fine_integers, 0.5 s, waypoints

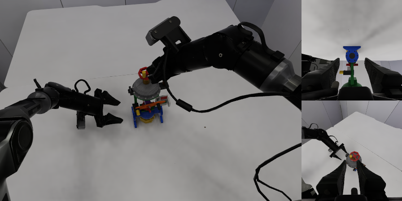R 406 -10 308, 54 49 -68, 67 -74 0, 27. L 440 117 72, 9 -77 -63, 99 10 1, 68. Camera 14 44 688, 60 -6 -80, -10 -99 0
40637,-983,30811,-24673,-9569,-10699,2676,43988,11704,7164,15909,17599,-7487,6802

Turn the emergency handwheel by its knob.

done
